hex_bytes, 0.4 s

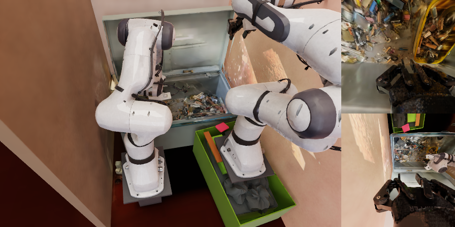R 286 477 844, -6 94 33, -98 1 -19, 56. L -106 1037 995, -4 98 18, -96 1 -29, 26. Camera 1138, 0 76 65, 100 1 0

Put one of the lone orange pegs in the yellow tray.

8008008008008008005C67806C490092C722B44B2A
